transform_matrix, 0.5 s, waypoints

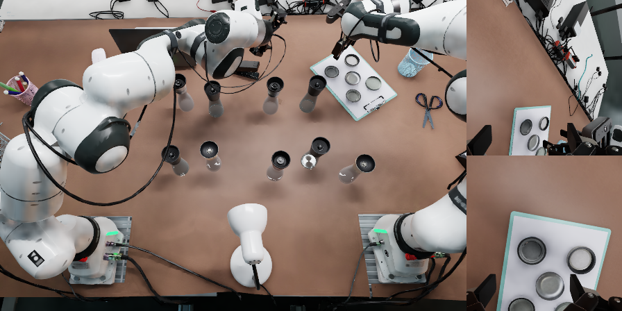R 679 -393 138, 3 -3 -100, 67 -74 4, 89. L 637 -116 284, 54 -51 -67, 45 -50 74, 89. Camera -44 18 1044, 32 2 -95, -1 -100 -2
right matrix: 0.741 0.671 0.027 0.679 0.671 -0.741 -0.029 -0.393 0.001 0.040 -0.999 0.138; gripper: 0.089
left matrix: 0.715 0.449 0.536 0.637 0.699 -0.497 -0.515 -0.116 0.035 0.743 -0.669 0.284; gripper: 0.089

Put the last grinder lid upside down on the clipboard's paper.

right matrix: 0.741 0.671 -0.001 0.671 0.671 -0.741 0.002 -0.388 0.000 -0.002 -1.000 0.176
left matrix: 0.711 0.449 0.541 0.637 0.703 -0.485 -0.521 -0.116 0.029 0.751 -0.660 0.284
